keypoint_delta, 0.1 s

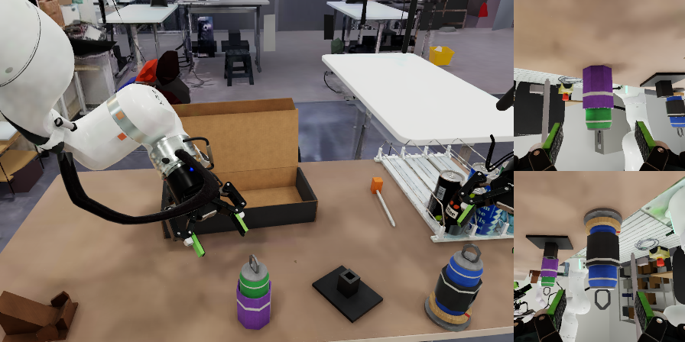R 390 416 470, -62 62 -48, 61 -1 -79, 84. L -58 456 496, 51 57 -64, 79 -2 62, 84. Camera 564, 0 52 86, 100 0 0

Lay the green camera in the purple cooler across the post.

R500500500503500497497500504 L502504496499494495507492499
